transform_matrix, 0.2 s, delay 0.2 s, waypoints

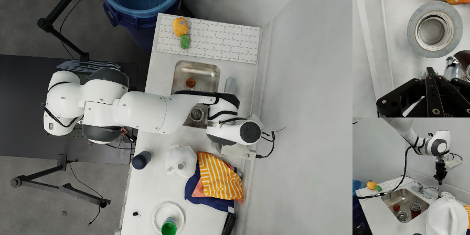R 733 -70 161, 11 0 -99, -99 12 -10, 0. Camera 468 -71 1131, -2 6 -100, 100 7 -1
matrix: -0.123 -0.987 0.105 0.733 -0.992 0.123 -0.004 -0.070 -0.009 -0.105 -0.994 0.161; gripper: 0.000

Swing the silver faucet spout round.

matrix: -0.124 -0.985 0.119 0.661 -0.992 0.125 -0.006 -0.045 -0.009 -0.119 -0.993 0.131
